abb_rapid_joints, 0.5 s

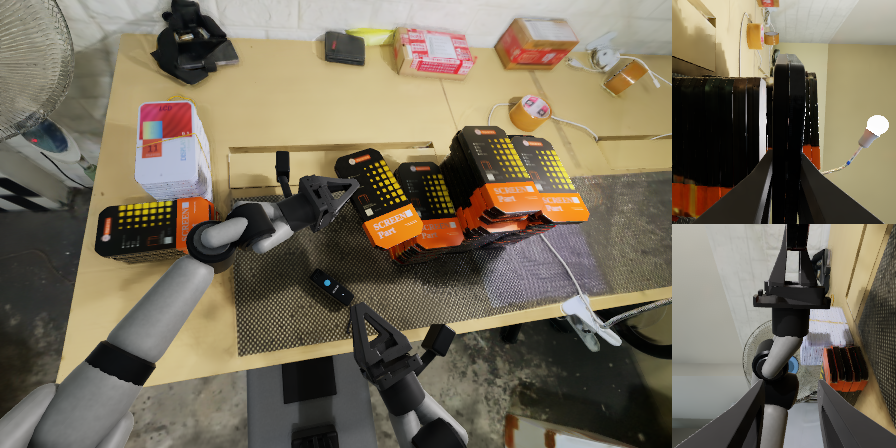R joints 11 70 -76 -139 105 -52 -36, 275 -57 160, 94 35 1, 1 0 -100, 32. L joints -14 23 -36 -87 107 33 -13, 487 -75 156, 41 -91 -4, 1 -4 100, 14. Camera 264 40 583, 34 -17 -93, -12 -98 14
T_ROB_R: MoveAbsJ [10.8,70.3,-75.7,-138.5,104.9,-51.8,-35.8], vmax, fine, tool0;
T_ROB_R: g_MoveTo 32.3;
T_ROB_L: MoveAbsJ [-14.3,23.4,-36.0,-87.0,107.2,33.5,-12.5], vmax, fine, tool0;
T_ROB_L: g_MoveTo 14.1;

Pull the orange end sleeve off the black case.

T_ROB_R: g_MoveTo 31.3;
T_ROB_L: MoveAbsJ [-3.5,44.9,-29.3,-104.6,112.5,35.1,-18.7], vmax, fine, tool0;
T_ROB_L: g_MoveTo 0.0;
